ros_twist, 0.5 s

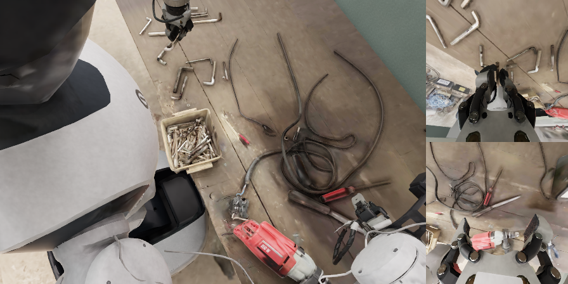R 460 -348 220, 55 14 -82, 26 -97 1, 120. L 300 336 94, -5 6 -100, 67 -74 -7, 6. Camera 145 -233 775, 14 30 -94, 91 -42 0

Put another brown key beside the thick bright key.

right_twist: {linear: {x: 0.000, y: 0.000, z: 0.000}, angular: {x: 0.00, y: 0.00, z: 0.00}}
right_gripper: {position: 0.120}
left_twist: {linear: {x: 0.008, y: 0.057, z: -0.085}, angular: {x: -0.01, y: 0.01, z: 0.03}}
left_gripper: {position: 0.000}
